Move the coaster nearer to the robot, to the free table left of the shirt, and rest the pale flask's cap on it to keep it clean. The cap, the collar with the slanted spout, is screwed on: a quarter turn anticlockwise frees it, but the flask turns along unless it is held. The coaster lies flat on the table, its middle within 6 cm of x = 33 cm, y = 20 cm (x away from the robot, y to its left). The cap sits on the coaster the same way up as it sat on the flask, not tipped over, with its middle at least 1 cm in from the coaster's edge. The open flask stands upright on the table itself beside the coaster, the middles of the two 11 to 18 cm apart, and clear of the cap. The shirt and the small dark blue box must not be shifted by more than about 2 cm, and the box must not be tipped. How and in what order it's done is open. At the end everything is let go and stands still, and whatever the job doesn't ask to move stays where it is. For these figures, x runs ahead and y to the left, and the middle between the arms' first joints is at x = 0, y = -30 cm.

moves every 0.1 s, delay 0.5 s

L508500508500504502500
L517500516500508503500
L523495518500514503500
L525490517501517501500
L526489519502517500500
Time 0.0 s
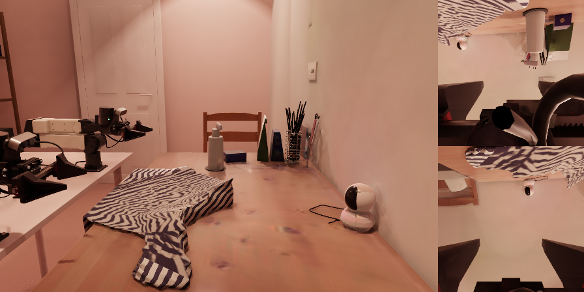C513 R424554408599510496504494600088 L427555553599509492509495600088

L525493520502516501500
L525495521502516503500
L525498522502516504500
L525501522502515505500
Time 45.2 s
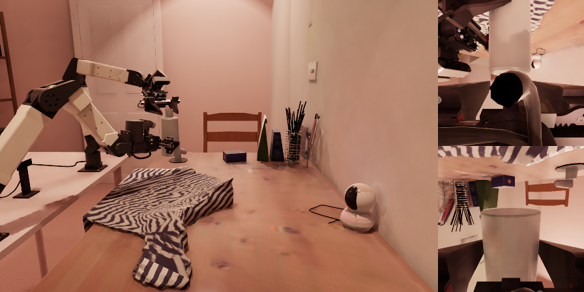C513 R455560535560512579420498560070 L453533530556547431578499563066

L501500501500500500471
hold
hold
hold
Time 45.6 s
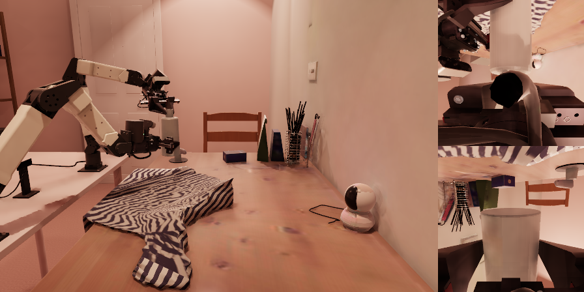C513 R455560535560512579420498560070 L453533529555547431578500562030

hold
R500499500500500500519
R500499500500500500519
R500500500499500500516
R499508499497500502500 L499495497
R499510499497500502500 L499494496499502497490
R499507499 L499494496499502497490
R499506499 L499495497
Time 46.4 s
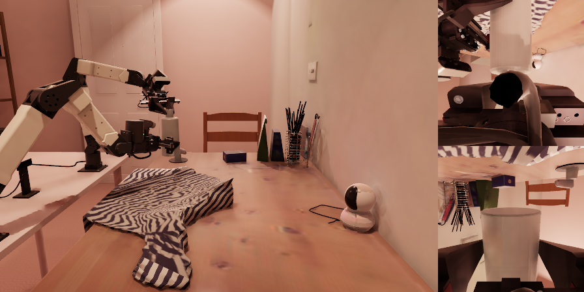C513 R455560535560512579420498560071 L453533529555547431578500562030

R493505490 L506498508499499500490
R487502482 L513500519500497500490
R482496475 L518501530500494500490
R481492472 L518502534501494500490
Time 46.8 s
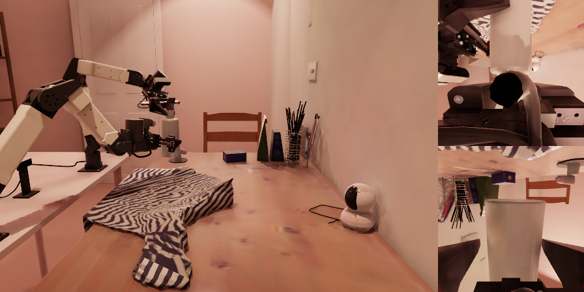C513 R456558536560510579420499560087 L453534530556548432577500564030

R482493471 L516502534500495500490
R483493470501502499500 L513503534500496500490
R483493469501503499500 L510504535500496500490
R483493468502503499500 L510504536500496500490
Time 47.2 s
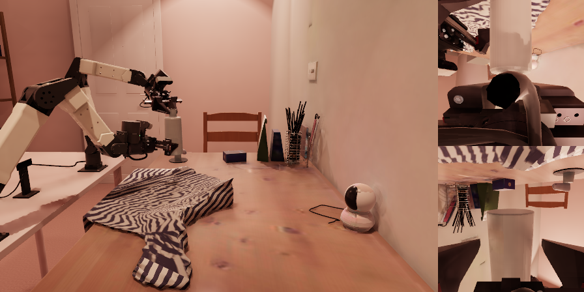C513 R452561531560514579420499560087 L456533534558547433576500565030

R490495480502502499500 L506502523
R492495478502504499500 L505503523499498501490
R490495471501506499500 L506503528499497501490
R488494465501507499500 L508505536499495501490
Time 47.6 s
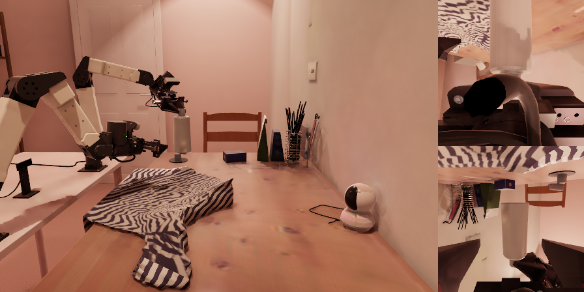C513 R445560521560514579420499561087 L462534546562547437571499570030

R493494478502505499500 L505504525500497501490
R494495477502505500500 L505503522499498501490
R492496471501506500500 L506503527498498501490
R491495465501508499500 L508505536499496500490
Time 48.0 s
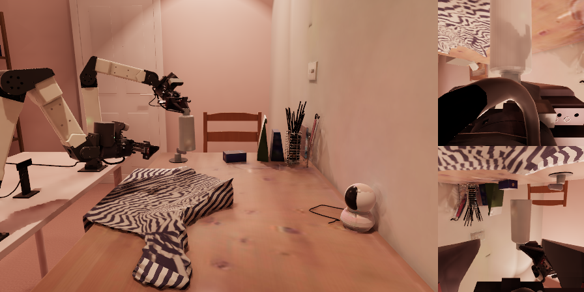C513 R439559510563513577423499563087 L466535558565547440568499574030

R495496477502506499500 L504504524500497501490
R497496482502505499500 L504503522499497501490
R496496482502505500500 L506503527498497501490
R495495478501506500500 L508506536498496501490
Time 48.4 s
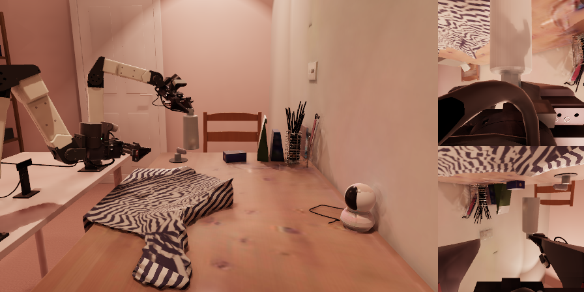C513 R435558500567513573427499568087 L469536569568547444563499577030

R497496485501504500500 L504506524499497501490
R500499493 L504504523499497501490
R501500497 L507503526498497501490
L509506536498496501490
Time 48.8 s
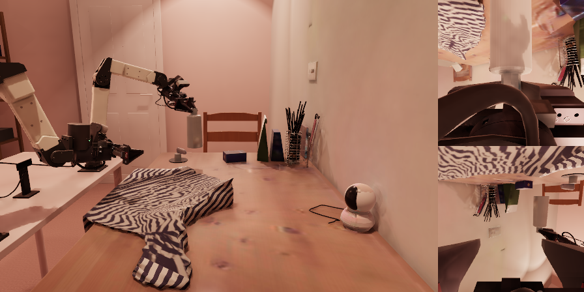C513 R432557492572512568431500573087 L472537580571547448560499580030

L504506524498497501490
L504506523498497501490
L507505526498497501490
L508507535498496501490
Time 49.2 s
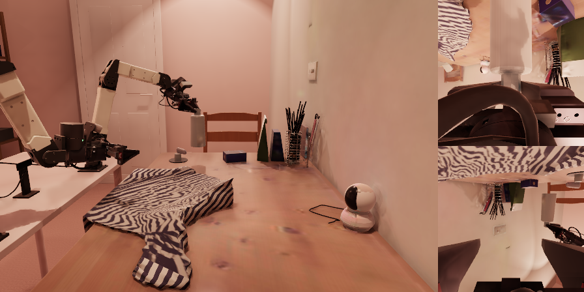C513 R431556487575512566434500575087 L476538591574547452555498583030

L506515534498496502490
L506521531498496501490
L505521523498497501490
L504523513
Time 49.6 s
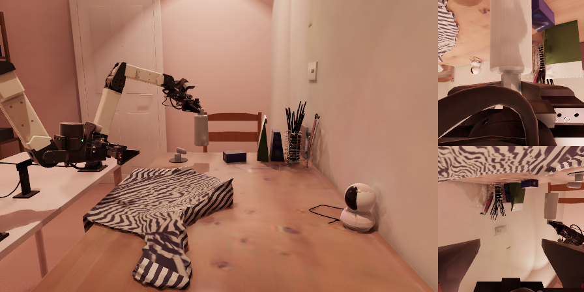C513 R431556487575512565434499575087 L479539603577547456551498586030

L501523508
L500524505
L500520503
L500515501
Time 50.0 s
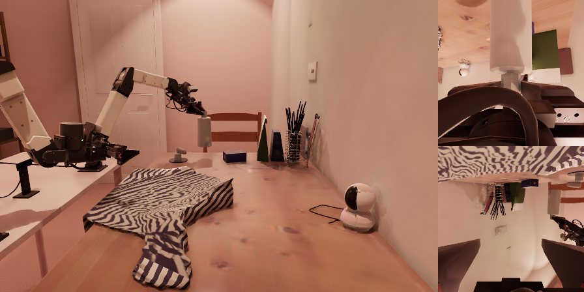C513 R431556487575512565434499575087 L482545616579547460546498589030

L499513500
L499513499
L499512499
L499511499
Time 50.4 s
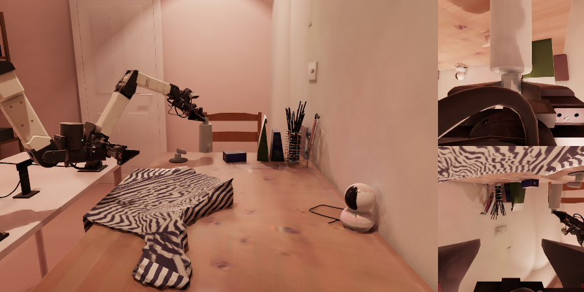C513 R431556487575512565434499575087 L483553619579547461544499590030

L499510499
L499511499
L498509498
L498506498
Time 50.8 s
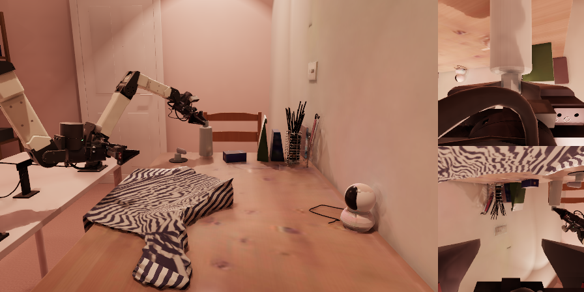C513 R431556487575512565434499575087 L483556620579547461544498590030

L499504499
L499503499
L499503499
L499503499
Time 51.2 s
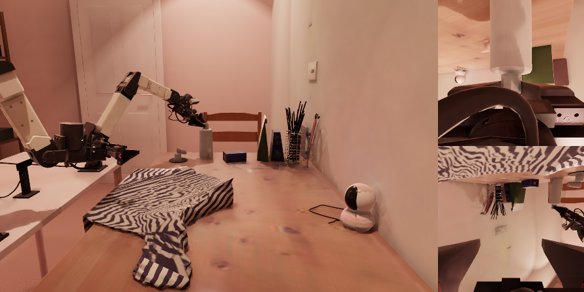C513 R431556487575512565434499575087 L483559620579547462544498590030

L499503499
L499503498
L499502498
L499502499
L499502499
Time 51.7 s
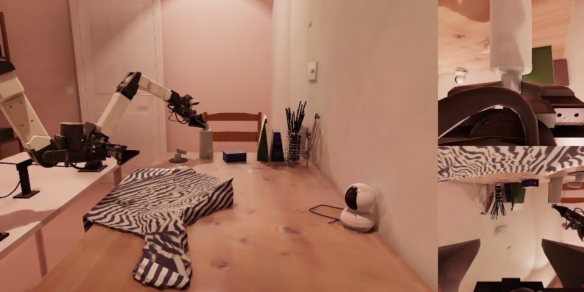C513 R431556487575512565434499575087 L483560620579547461545498589030

L499502499
L499502499
L499502499
L499502499
hold
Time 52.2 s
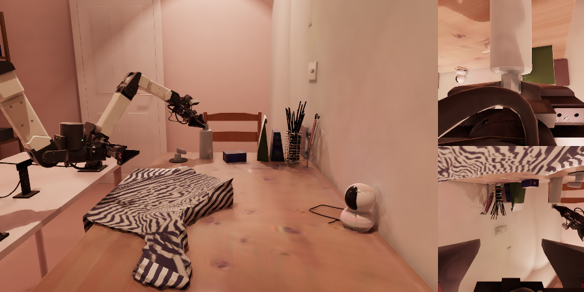C513 R431556487575512565434499575087 L483560619579546461545498589030

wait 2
L500502500499499501537
L500502500499499501537
L500501501500499501531
L501499503502499500512
L501499503
L501500503
L501500503
hold
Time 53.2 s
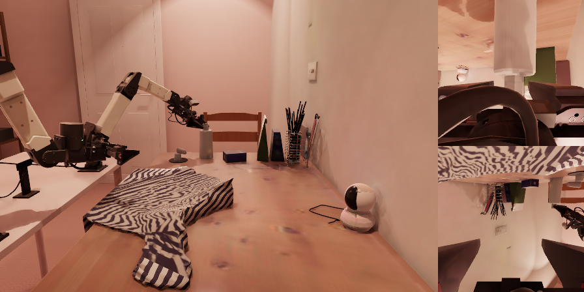C513 R431556487575512565434499576087 L483561618579546459545501589059

L491494505
L483489509
L470478515
L462472518
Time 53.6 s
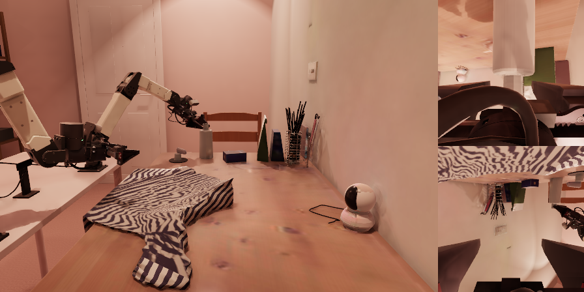C513 R431556487575512565434499576087 L483560619579547460545501589066

L457468518
L456467516
L463472510
L470478507498502500500
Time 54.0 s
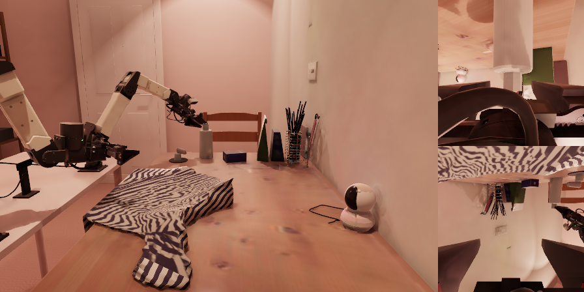C513 R431556487575512565434499576087 L480558621579548461544500590066

L484491502497502500500
L493497498497502500500
L499501497
L500501497
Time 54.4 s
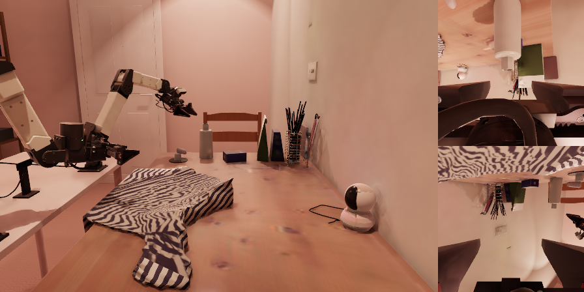C513 R431556487575512565434499576087 L464545631580548463543498590066

L500500498
L500500498
hold
hold
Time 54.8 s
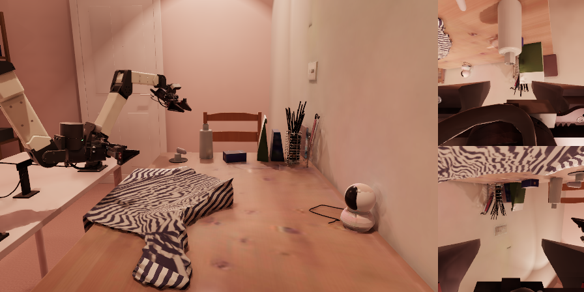C513 R431556487575512565434499576087 L459541633579548462544499590066

hold
hold
hold
hold
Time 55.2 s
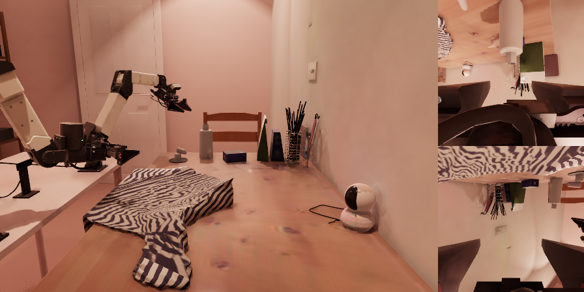C513 R431556487575512565434499576087 L458541632579547461545499589066

hold
hold
hold
hold
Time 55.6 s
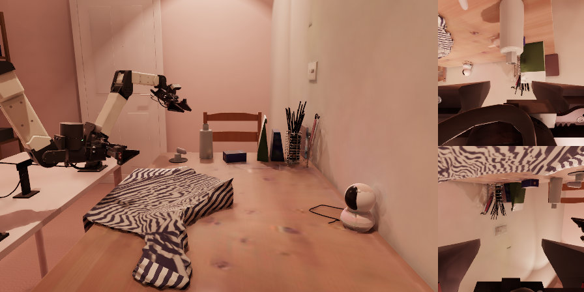C513 R431556487575512565434499576087 L459541632579547460545500589066

hold
hold
hold
hold
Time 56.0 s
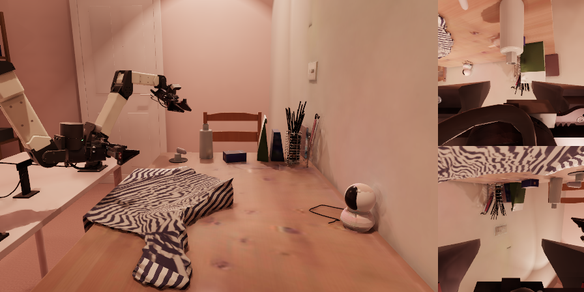C513 R431556487575512565434499576087 L459541632579547460545500589066

hold
hold
hold
hold
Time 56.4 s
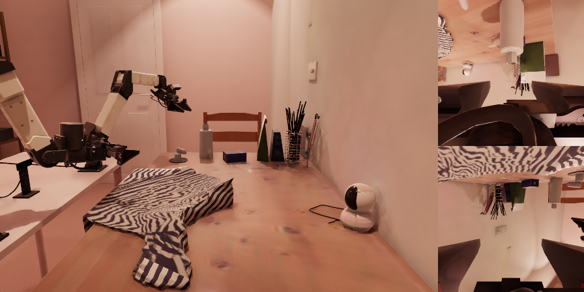C513 R431556487575512565434499576087 L458541632579547460545500589066

done
